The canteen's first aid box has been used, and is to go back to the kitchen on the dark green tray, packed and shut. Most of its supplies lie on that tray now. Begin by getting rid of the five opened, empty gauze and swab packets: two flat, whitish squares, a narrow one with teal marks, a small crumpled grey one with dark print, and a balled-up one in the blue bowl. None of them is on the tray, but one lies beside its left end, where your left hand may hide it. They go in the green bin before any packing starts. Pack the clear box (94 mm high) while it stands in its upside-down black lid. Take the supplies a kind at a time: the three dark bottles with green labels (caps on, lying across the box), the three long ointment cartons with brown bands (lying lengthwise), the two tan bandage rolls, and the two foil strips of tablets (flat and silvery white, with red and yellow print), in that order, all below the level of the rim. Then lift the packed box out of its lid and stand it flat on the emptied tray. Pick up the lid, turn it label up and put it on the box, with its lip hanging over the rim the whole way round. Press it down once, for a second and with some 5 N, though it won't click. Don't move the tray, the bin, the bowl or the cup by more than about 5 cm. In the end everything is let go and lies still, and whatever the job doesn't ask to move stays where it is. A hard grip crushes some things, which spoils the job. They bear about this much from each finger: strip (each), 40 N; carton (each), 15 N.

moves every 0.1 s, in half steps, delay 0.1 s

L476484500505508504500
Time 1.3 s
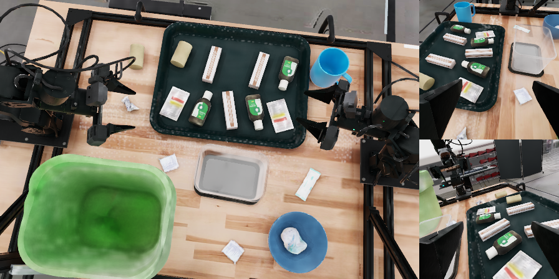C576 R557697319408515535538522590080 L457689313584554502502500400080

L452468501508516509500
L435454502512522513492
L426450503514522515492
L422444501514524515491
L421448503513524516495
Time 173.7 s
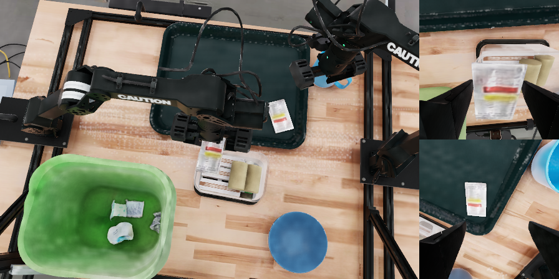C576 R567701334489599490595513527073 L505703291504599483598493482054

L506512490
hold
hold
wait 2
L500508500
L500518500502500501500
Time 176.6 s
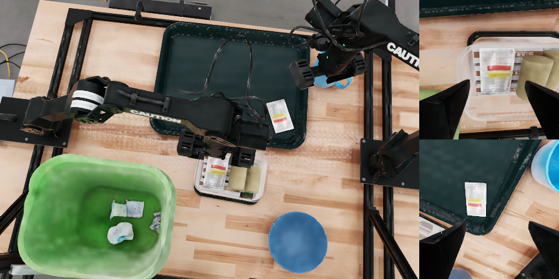C576 R567701334490599490595513527073 L506709289503599484598494480063

L471442570513520485500
L466446573513524488460
L469444576513524488460
L482466545508514491469
L493490515503504497489
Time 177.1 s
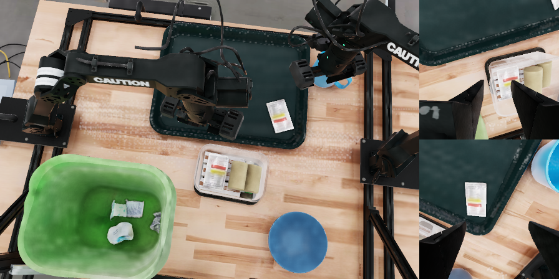C576 R567701334490599490595513527073 L499695306513599491591485461026

hold
hold
hold
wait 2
L496494520
L484484571
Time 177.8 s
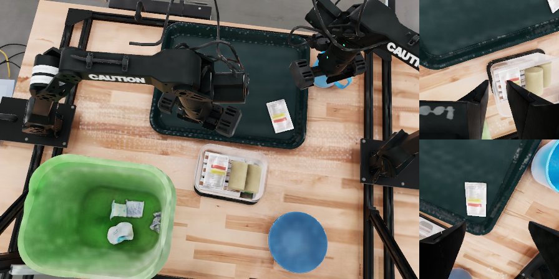C576 R567701334490599490595513527073 L498694307513599492590484460019

L464472630503502500500
L442462662506504500500
L426462659505504497500
L424466627
L446478580
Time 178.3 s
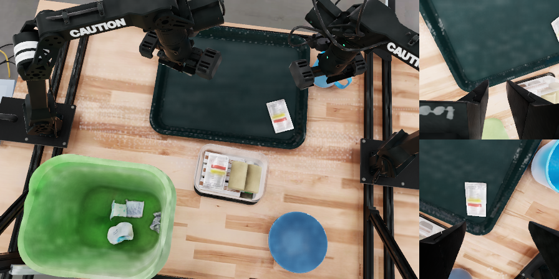C576 R567701334490599490595513527073 L486686339515599493590484459019

L477490530
L496500505
hold
hold
hold
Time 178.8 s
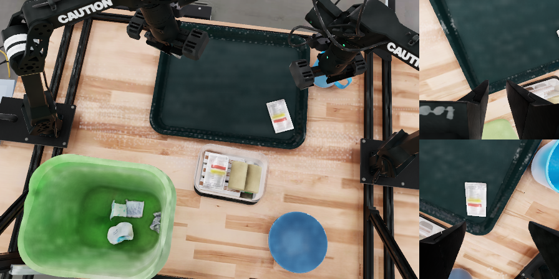C576 R567701334489599490595513527073 L482684346515599493589483458019

hold
R490516499500502497500
R463552500501504493500
R436596495502504486500
R425622486506504481500
R433616477507504482500
R457582479506504490500
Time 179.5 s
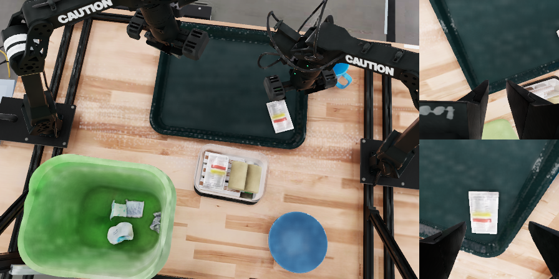C576 R555720332500600492597502525073 L482684346515599493589483458019

R482534490
R497508497
hold
hold
hold
